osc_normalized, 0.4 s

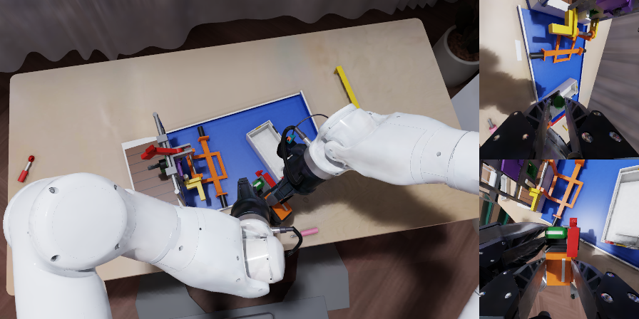R 359 -95 132, -16 52 -84, 51 -69 -52, 41. L 380 -41 133, 64 -11 -76, 76 11 64, 19. Camera 172 15 999, 31 -4 -95, -14 -99 0

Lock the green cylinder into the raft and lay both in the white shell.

[0.000, 0.000, 0.000, 0.000, 0.000, 0.000, 1.00, 0.008, 0.000, 0.003, -0.217, 0.297, 0.208, 1.00]
